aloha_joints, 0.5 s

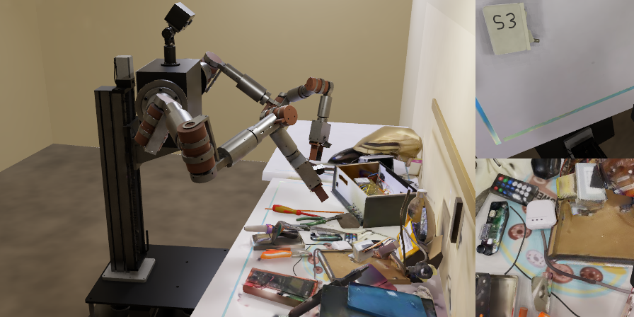R joints -29 14 42 -120 72 77 38, 619 -429 232, 55 16 -82, 29 -96 0, 72. L joints -145 -85 136 -77 -60 99 -46, 629 107 149, -14 -31 -94, -30 -89 34, 72. Torso joints 465. Base. Camera 535 -1905 869, -10 93 -34, 99 11 0
[-2.534, -1.485, 2.370, -1.341, -1.048, 1.732, -0.794, 1.00, -0.498, 0.246, 0.741, -2.100, 1.248, 1.343, 0.656, 1.00, 0.465, 0.000, 0.000, 0.000]

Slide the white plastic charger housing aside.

[-2.514, -1.412, 2.375, -1.344, -1.153, 1.632, -0.296, 1.00, -0.498, 0.246, 0.741, -2.100, 1.248, 1.343, 0.656, 1.00, 0.465, 0.000, 0.000, -0.001]
